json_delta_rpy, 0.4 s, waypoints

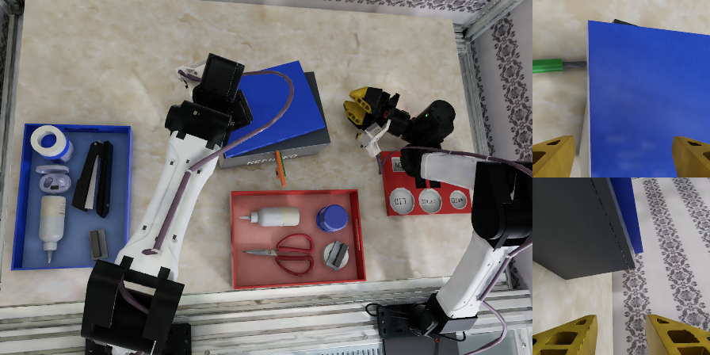R 496 -161 90, 48 87 -7, 23 -5 97, 30. L 434 140 142, 42 -21 -88, 29 -89 35, 60. Camera 153 202 860, 20 -19 -96, -5 -98 19

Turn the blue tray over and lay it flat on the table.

{"right": {"position": {"x": -4.6, "y": 19.8, "z": 14.2}, "rotation": {"roll": -2.0, "pitch": -11.3, "yaw": 11.2}}, "left": {"position": {"x": 0.1, "y": 0.0, "z": 0.2}, "rotation": {"roll": 0.0, "pitch": -0.1, "yaw": 0.0}, "grip": 0.65}}
